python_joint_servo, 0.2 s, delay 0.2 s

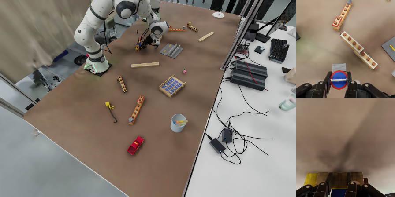R joints 25 45 32 -107 3 109 34, 170 -98 21, -66 -26 -71, 37 -93 0, 31. L joints -52 -7 -32 -129 15 103 -141, 122 128 260, 29 35 -89, 79 -62 2, 32. Camera 850 -1135 850, -29 50 -82, 87 49 -1
right.servo_j([0.445, 0.791, 0.560, -1.871, 0.057, 1.896, 0.597])
right.gripper.move(0.031)
left.servo_j([-0.912, -0.120, -0.561, -2.256, 0.264, 1.805, -2.463])
left.gripper.move(0.032)

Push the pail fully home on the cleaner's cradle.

right.servo_j([0.445, 0.795, 0.559, -1.864, 0.055, 1.892, 0.597])
right.gripper.move(0.032)
left.servo_j([-0.959, -0.045, -0.628, -2.160, 0.253, 1.770, -2.481])
left.gripper.move(0.000)
